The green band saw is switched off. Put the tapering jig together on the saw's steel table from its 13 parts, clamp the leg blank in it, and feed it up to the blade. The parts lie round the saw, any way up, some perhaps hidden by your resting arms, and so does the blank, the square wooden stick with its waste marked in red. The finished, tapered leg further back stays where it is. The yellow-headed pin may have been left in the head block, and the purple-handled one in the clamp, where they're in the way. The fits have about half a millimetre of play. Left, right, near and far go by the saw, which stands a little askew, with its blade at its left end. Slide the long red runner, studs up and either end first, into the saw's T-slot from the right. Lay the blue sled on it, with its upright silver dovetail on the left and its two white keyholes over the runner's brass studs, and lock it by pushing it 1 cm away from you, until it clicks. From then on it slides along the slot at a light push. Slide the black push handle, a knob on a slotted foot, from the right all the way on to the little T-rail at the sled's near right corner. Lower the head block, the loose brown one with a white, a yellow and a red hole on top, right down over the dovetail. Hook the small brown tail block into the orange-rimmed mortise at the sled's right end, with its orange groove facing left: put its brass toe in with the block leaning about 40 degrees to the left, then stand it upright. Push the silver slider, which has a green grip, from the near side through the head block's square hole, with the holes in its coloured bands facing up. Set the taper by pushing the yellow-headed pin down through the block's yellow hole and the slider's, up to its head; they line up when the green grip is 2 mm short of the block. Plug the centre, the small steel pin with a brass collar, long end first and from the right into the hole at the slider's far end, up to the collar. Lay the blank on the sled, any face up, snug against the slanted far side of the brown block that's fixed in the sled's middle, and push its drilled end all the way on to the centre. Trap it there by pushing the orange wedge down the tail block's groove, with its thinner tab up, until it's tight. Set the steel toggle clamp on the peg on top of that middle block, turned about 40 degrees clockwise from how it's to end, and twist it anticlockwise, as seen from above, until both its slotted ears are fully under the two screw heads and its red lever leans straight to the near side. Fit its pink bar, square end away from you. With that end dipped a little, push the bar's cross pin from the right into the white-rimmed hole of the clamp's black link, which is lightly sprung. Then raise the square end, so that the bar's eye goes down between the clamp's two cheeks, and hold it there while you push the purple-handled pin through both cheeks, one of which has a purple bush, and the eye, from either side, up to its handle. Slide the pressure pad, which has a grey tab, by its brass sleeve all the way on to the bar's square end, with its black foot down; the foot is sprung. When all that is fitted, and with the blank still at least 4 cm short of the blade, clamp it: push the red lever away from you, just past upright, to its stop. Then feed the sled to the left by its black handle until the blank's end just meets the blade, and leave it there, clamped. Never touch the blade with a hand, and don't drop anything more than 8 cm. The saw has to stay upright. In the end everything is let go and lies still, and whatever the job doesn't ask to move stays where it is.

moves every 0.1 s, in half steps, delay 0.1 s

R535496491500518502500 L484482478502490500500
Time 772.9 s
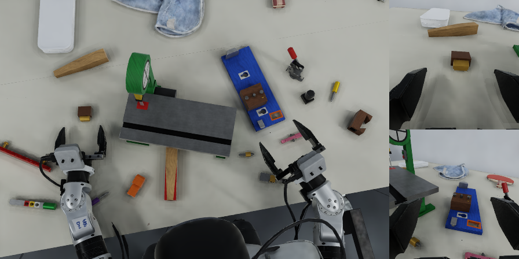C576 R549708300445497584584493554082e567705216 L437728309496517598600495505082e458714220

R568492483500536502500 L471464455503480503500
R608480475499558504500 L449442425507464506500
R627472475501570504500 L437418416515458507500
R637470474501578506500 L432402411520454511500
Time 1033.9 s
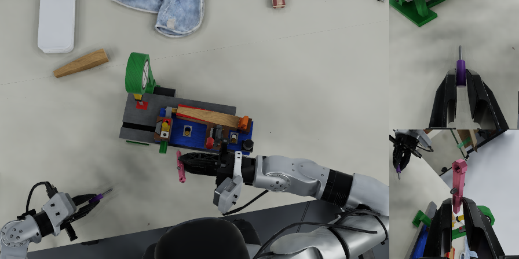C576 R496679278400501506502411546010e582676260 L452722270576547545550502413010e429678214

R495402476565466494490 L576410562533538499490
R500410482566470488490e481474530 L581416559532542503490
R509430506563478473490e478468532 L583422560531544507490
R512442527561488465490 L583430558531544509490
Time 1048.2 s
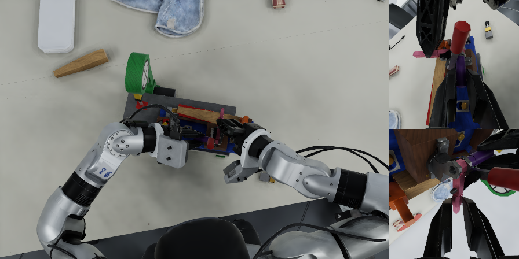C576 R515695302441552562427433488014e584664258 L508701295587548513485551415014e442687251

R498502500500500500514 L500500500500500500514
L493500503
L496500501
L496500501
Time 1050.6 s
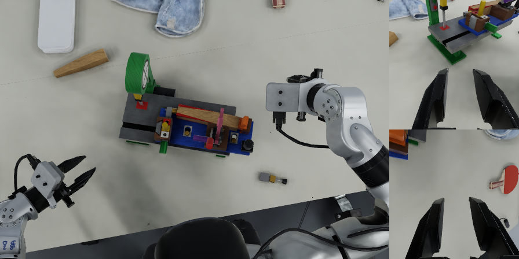C576 R548691316475587542511459591028e583660259 L448707284568537563569499427028e429673213

R469592403443534499500 L494500499
R473586391452522485500 L495502497
R486580390459514474500 L495502497
R501584387464504467500 L494500499
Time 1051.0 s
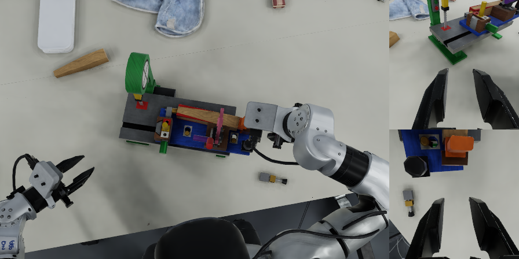C576 R542707299484597516524488596028e579665266 L448707284568538563569498428028e429673213

R511584390469500464500 L496500499
R515576397470500471500
R515568407470504479500
R508538445482504490500
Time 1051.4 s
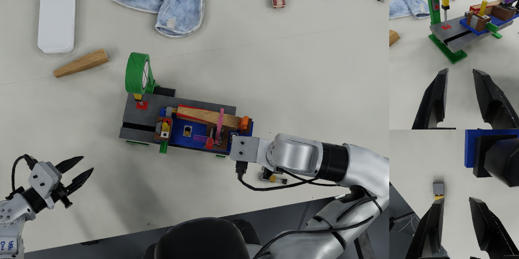C576 R543720284502600504521495598028e576664270 L448707284567538563569498428028e429673213

R504514472491502496500
R500504490
R499502494
R497500495
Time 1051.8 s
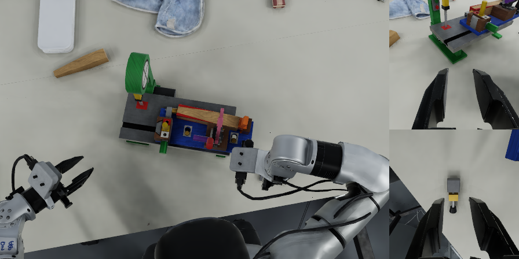C576 R544722282504600501522498598028e575665271 L448707284567538563569498428028e429673213

R497500495
R499500496
hold
hold
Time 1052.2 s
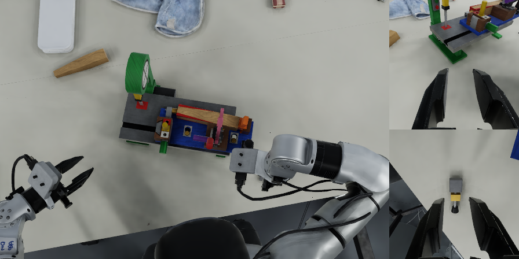C576 R544722281504600500522499597028e575666271 L448707284567538563569498428028e429673213

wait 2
R500512502
R500522500502500502500
R500528500
R500518502
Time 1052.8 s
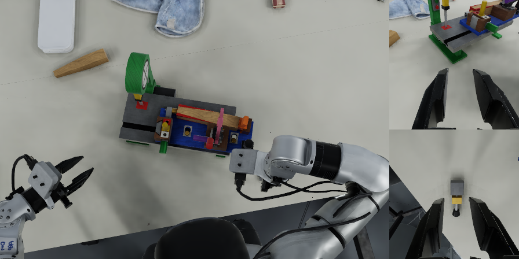C576 R543725281502600500523500597028e575666271 L448707284567538563569498428028e429673213

R500516502e500488500
R500518500e500484500
R502518498
R506520493
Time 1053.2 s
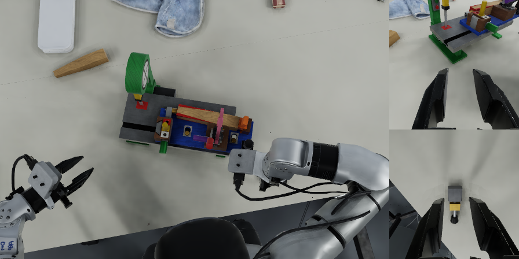C576 R543727281502600500522499597028e575666271 L448707284567538563569498428028e429673213

R504518499
R504518499
R502512500502500500472
R500506500502500500472e498492502
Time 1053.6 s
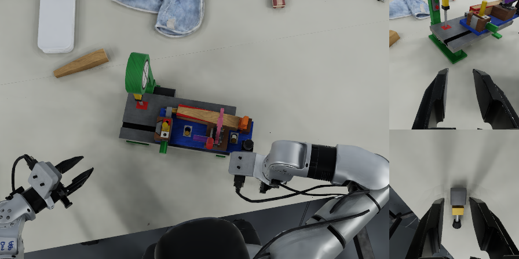C576 R543730281502600500522499597019e575666271 L448707284567538563569498428028e429673213

R500504500500500500482e498492502
R500504498498500500482
R503504495498500500482
R503504495
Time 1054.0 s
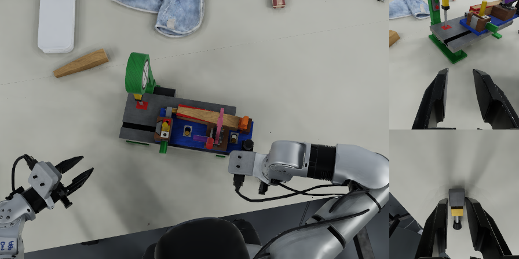C576 R543729281502600502522498597018e575665271 L448707284567538563569498428028e429673213

R503504495
R503502497
R503502495
R503502495
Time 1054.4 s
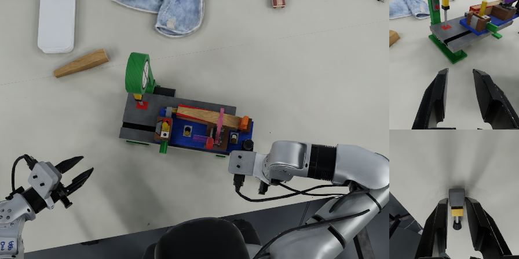C576 R543729281501600502523498597018e575665271 L448707284567538563569498428028e429673213

R503502495
R503502497
R503502497
R503502497
R503502497
R503502497
R503502497
R503502497
R503494497
R503484497
R503476497
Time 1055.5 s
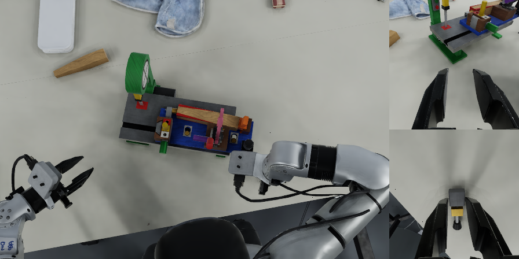C576 R544729281502600501522499597018e575665271 L448707284567538563569498428028e429673213

R497470503
R489454528513506507490
R485440550522510511490
R488434590540518513490e505460485
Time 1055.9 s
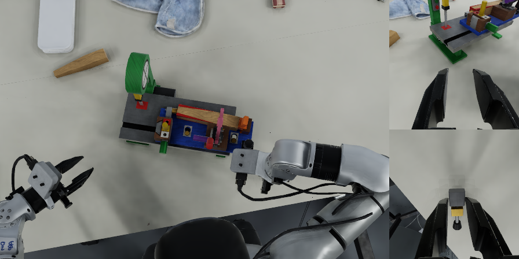C576 R543723284500600506525494597018e576661269 L448707284567538563569498428028e429673213

R494436618552522514490e505468487
R502438634559528513490
R511440640561528512490
R514430647564530517490
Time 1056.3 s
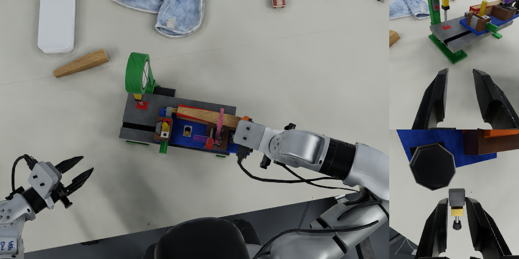C576 R544713302497594534540470587018e577657267 L448707284567538563569498428028e429673213

R517424650565532521490
R518424648563534531490
R517422650563532539490
R496430636555518556490
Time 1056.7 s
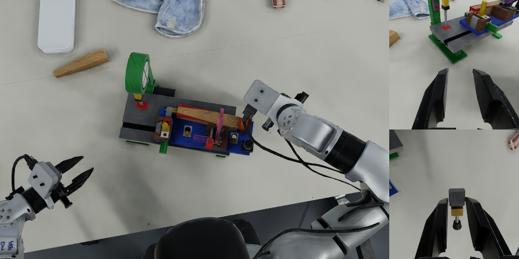C576 R548705324493577563561453564018e578659267 L448707284567538563569498428028e429673213

R474436623549504566490
R442440585539480572490
R422438556535466572490
R413434521530452566490
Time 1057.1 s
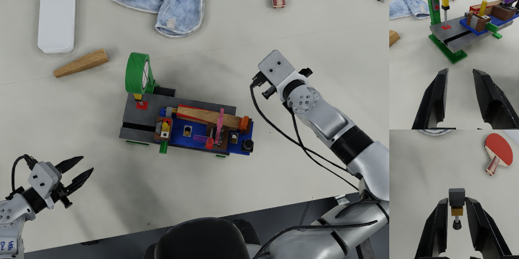C576 R542702338463557574574470560018e579664267 L448707284567538563569498428028e429673213

R408430498529444562490
R416424471531440554490
R420422453532436550490
R433422434535434545490e501540494
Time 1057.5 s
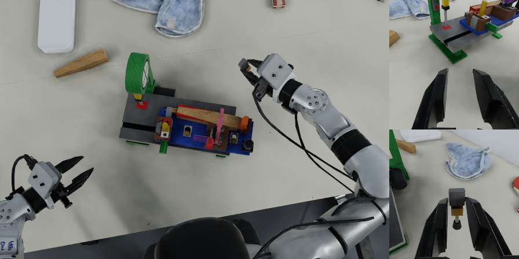C576 R528697333424531558556486581018e579670267 L448707284567538563569498428028e429673213

R444426420538432541490e499544496
R464432416541440534490
R475438420542448530490
R488460436534464520490
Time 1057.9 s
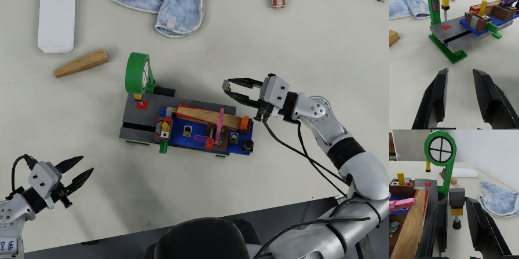C576 R520691318404505527526480595018e579677265 L448707284567538563569498428028e429673213

R497474452530476513490
R499478477521488507490
R499480494513496505490
R499480504507500504490
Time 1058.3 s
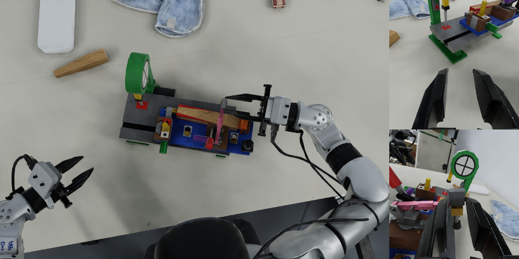C576 R520690312401499517516471594018e579679264 L448707284567538563569498428028e429673213

R501480506505500503490
R501480506505500503490
R501480506505502505490
R501484506505502505490
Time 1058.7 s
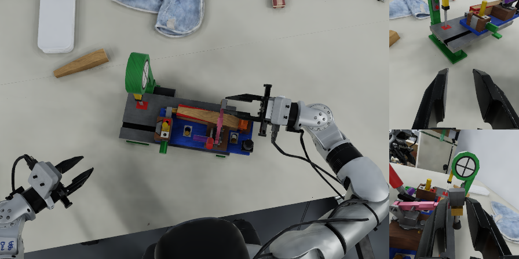C576 R520690312401499516516470594018e579679265 L448707284567538563569498428028e429673213

R499486506
R499490504
R500496502
hold
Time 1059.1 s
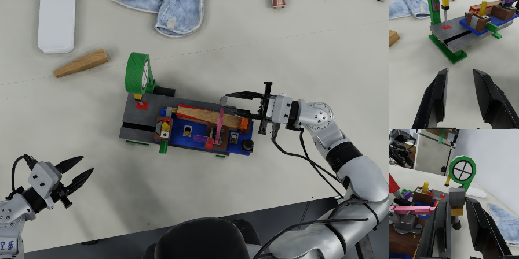C576 R520688312401497517517469594018e579679265 L448707284567538563569498428028e429673213

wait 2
R500502498498502500490
R499504496498504500490
R499506494497504497490
R499512494497504495490
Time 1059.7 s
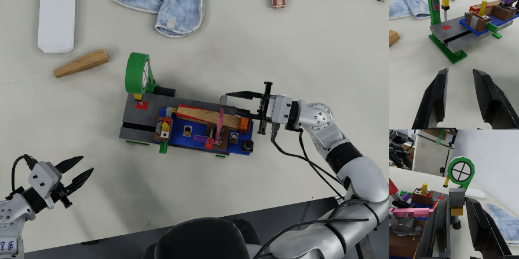C576 R520687312402495519520470593018e579679264 L448707284567538563569498428028e429673213

R499512494497502495490
R499512494
R501510496
R501510496
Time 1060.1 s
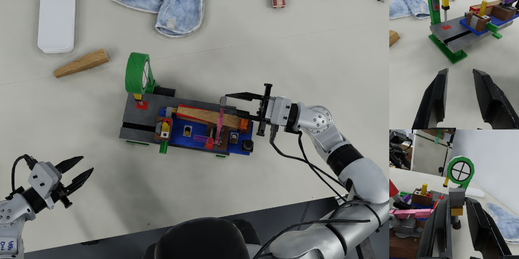C576 R519688312402496520520471593018e580678264 L448707284567538563569498428028e429673213

R503510497
R503510497
R500508498
R500504498
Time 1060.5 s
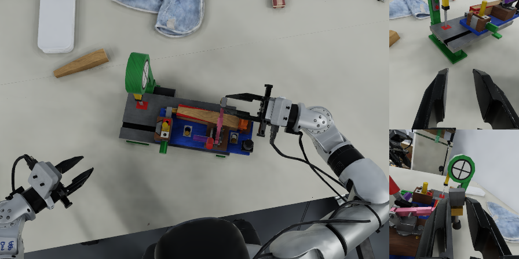C576 R520689312402497520520471594018e580678264 L448707284567538563569498428028e429673213

hold
hold
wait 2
R499502496
R498504491
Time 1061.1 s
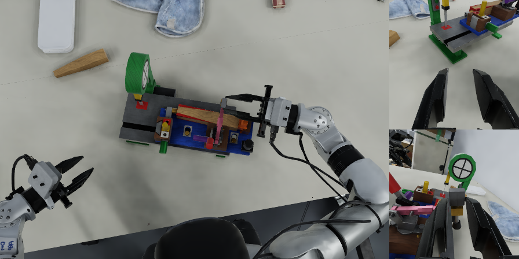C576 R520689311402498520520471594018e580678263 L448707284567538563569498428028e429673213

R496504489
R496502489
R498502491
R499500496
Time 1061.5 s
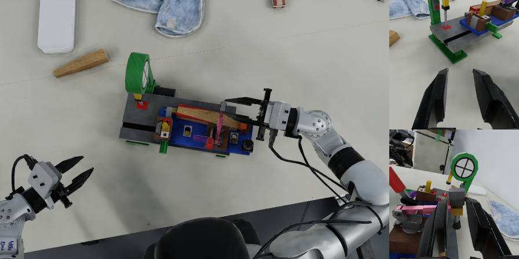C576 R519690310402498520520471594018e580678263 L448707284567538563569498428028e429673213

hold
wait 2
R499500494
R498502489
R497504485
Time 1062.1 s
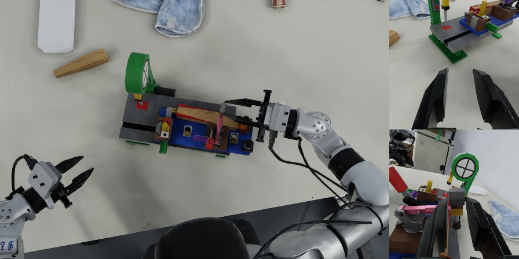C576 R519690309402498520520471594018e581678262 L448707284567538563569498428028e429673213

R495506485
R495506485
R497506485498498500490
R498504489
